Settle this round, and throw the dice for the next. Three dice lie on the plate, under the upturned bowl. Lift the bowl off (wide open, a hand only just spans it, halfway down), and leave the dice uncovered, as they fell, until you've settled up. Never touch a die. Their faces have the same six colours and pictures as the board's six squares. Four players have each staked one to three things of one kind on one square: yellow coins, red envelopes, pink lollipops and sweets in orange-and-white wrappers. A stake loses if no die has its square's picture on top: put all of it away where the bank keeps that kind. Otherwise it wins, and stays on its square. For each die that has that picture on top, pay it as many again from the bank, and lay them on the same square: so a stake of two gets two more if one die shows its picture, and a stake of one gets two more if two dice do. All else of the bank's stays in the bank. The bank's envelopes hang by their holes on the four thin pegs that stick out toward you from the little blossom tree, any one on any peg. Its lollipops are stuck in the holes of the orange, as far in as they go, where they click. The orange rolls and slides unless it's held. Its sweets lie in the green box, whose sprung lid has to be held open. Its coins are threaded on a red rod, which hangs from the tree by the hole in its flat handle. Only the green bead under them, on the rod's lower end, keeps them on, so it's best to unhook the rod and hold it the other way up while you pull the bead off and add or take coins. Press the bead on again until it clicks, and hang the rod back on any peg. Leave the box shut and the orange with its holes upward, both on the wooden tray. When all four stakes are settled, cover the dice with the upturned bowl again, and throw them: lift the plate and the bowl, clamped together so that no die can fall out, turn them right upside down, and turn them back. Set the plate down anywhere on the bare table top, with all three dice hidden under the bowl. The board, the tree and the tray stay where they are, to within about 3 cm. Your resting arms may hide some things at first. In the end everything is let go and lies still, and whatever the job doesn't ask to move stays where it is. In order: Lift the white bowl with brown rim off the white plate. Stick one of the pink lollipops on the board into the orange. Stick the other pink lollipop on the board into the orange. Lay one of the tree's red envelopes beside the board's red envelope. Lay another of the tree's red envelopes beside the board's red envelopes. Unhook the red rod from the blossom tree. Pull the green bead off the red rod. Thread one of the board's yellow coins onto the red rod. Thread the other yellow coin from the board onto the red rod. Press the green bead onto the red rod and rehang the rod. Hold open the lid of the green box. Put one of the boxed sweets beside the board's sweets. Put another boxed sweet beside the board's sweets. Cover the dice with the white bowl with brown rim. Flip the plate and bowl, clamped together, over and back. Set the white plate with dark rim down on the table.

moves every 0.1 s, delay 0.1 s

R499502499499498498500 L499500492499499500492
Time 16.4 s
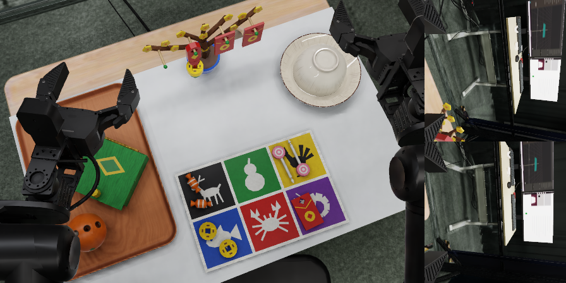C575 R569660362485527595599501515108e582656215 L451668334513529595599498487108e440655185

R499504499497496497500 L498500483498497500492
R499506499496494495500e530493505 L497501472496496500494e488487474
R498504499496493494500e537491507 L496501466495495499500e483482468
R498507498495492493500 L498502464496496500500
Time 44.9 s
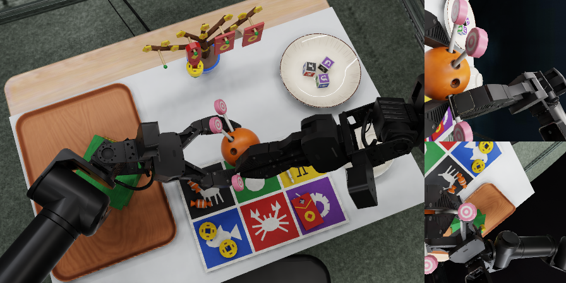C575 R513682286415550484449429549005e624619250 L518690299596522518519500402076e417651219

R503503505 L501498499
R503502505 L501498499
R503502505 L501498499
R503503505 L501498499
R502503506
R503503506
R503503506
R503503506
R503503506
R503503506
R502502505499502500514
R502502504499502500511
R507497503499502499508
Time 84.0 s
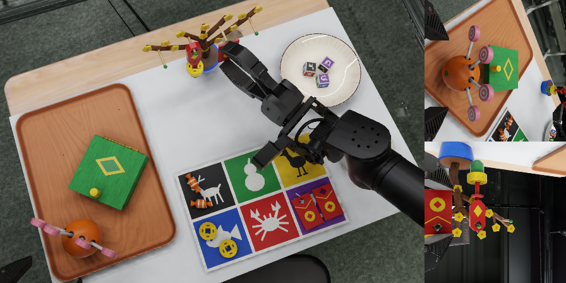C575 R506687346428501569500400501067e599643245 L431698246528568568593500462095e399585158

R501500494
R501501496
hold
hold
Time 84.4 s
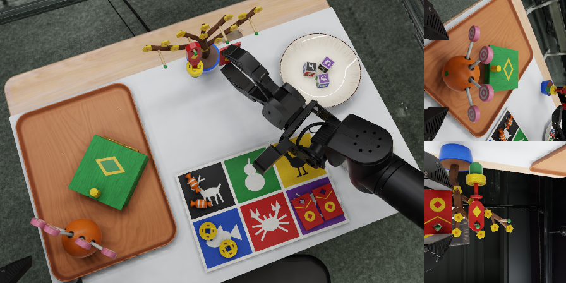C575 R507687345428501569500400501067e601643243 L431698246528568568593500462095e399585158

hold
R502500493
R504501486
R510504476494500498490
R514506469490500496490
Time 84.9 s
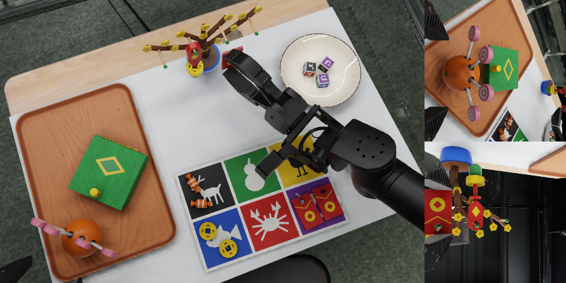C575 R508688341428502569499400502067e604643241 L431698246528568568593500462095e399585158

R518505468486500495490
R517507469483500494490
R518505471483500494490
R517506470482499494490
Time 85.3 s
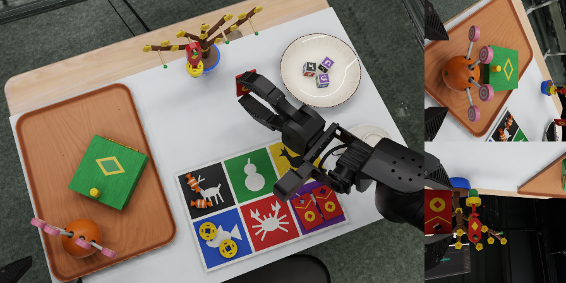C575 R517692328429527565488404527067e618636232 L431698246528568568593500462095e399585158

R517506470482499494490
R518505471483500494490
R517505471483500494490
R517506471483500494490
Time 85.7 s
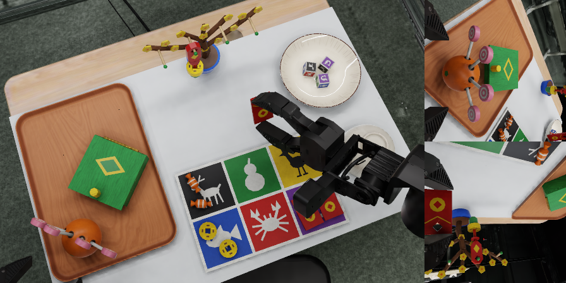C575 R524695317433548556479415548067e627628228 L431698246528568568593500462095e399585158

R517506471483500494490
R517506471482499493490
R517505471482499493490
R517504473483500494490
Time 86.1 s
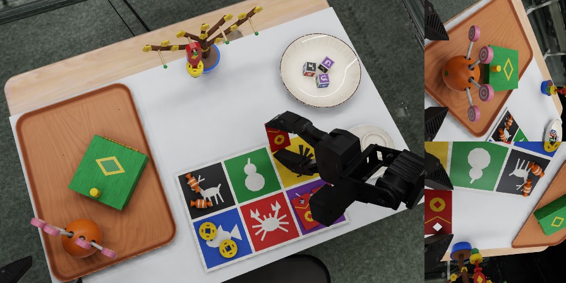C575 R533699303440571538469436571067e634619226 L431698246528568568593500462095e399585158

R517505474484500494490
R517505474483500493490
R517505474483500493490
R517503475484500494490
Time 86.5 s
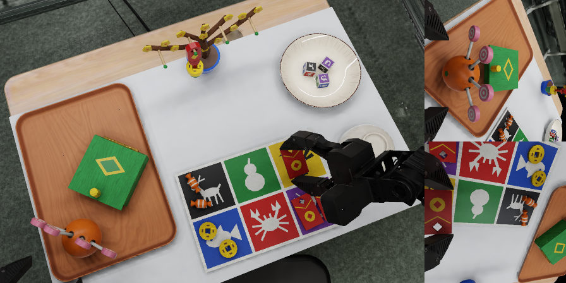C575 R541702291449584517464460584067e637614226 L431698246528568568593500462095e399585158

R517505474483500494490
R517505474483500494490
R516506475484500494490
R515506478485500494490
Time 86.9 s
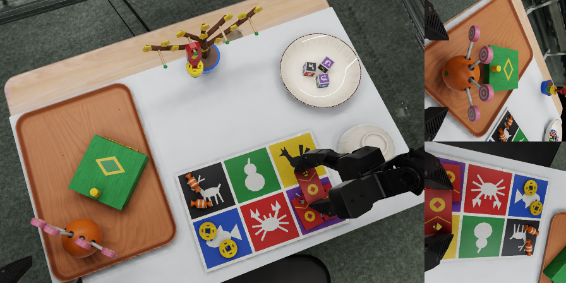C575 R549705279458591495460487591067e637612227 L431698246528568568593500462095e399585158

R508504487491500497490
R503509494495500499490e496509499
R503514493495500499490e495512498
R503515494496500498490
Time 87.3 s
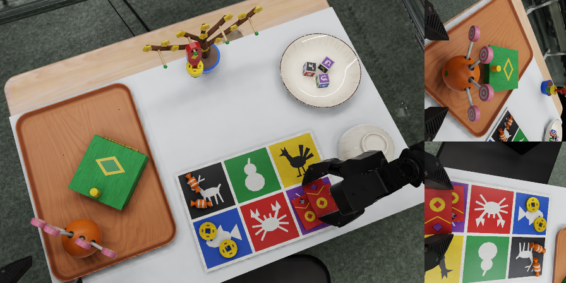C575 R552708275461591486460497592067e636614228 L431698246528568568593500462095e399585158

R503509498
R500508500
R500508502
R500508501
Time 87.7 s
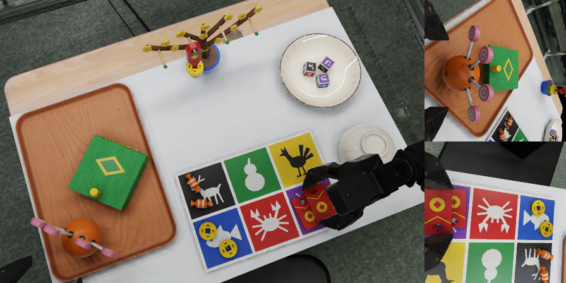C575 R552712273463591483460501592067e635617228 L431698246528568568593500462095e399585158

R500508501
R500508501
R500505500
R500505500
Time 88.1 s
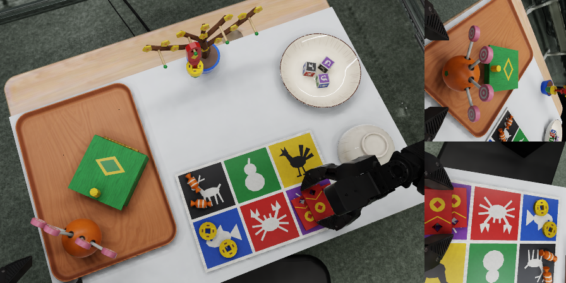C575 R552715274463591483460501592067e634618228 L431698246528568568593500462095e399585158

R500506500
R500504500
R500502500
hold
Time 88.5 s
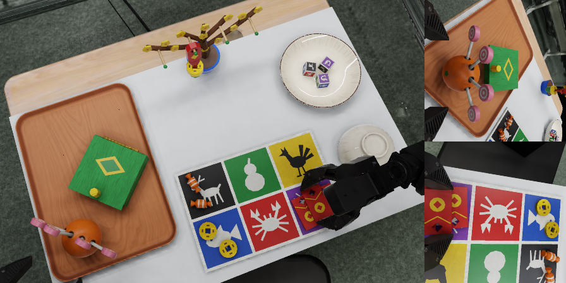C575 R552716274463591483460501592067e634619228 L431698246528568568593500462095e399585158

hold
R500501500500500500514
R500501500500500500513
R500501500500500500511
R500500500500500500505
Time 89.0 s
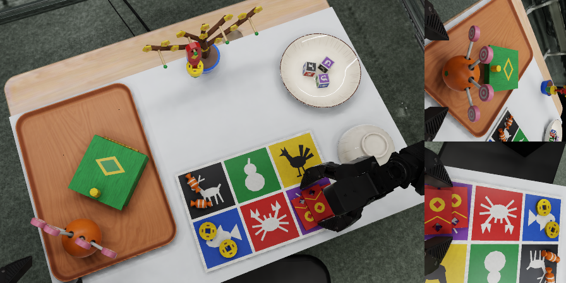C575 R553716274463591483460501592078e634619228 L431698246528568568593500462095e399585158

hold
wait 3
R500493500
R500487500501501501500
R498480501501504503462
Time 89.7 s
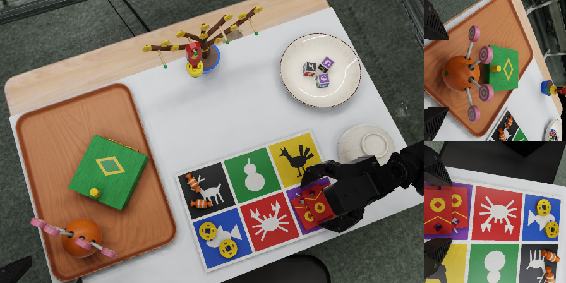C575 R553714274462591484460499592079e635617227 L431698246528568568593500462095e399585158

R497477501501507505462
R496481503503510507470
R496487503504513509488
R496491500503514510500
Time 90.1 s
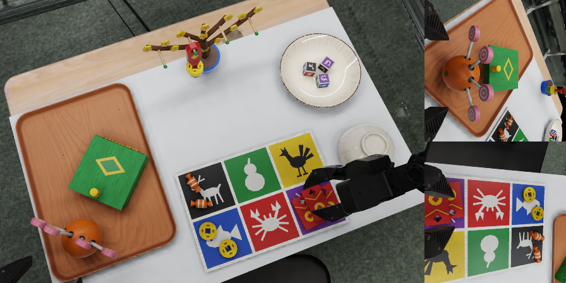C575 R550706277451587496475491596042e639609225 L431698246528568568593500462095e399585158

R497492500503514510500
R497492500503514510500
R496492500502514510500
R496492500502514510500
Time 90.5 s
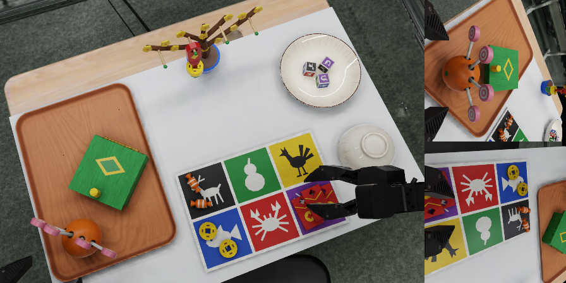C575 R548702279439578512498483599042e642602222 L431698246528568568593500462095e399585158

R496492501503514510500
R496493500503514510500
R496494499503514510500
R497494500502514510500
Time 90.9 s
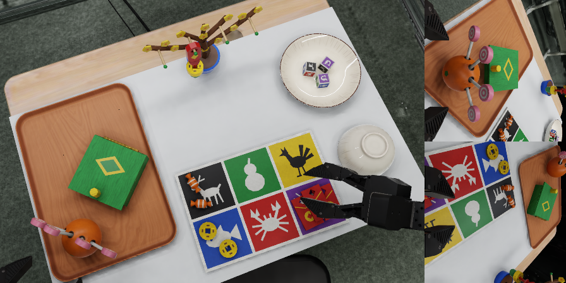C575 R546697281432566531522477595042e643599220 L431698246528568568593500462095e399585158

R497495500502515511500
R497494502503515511500
R496495500502514510500
R494495504502514510500
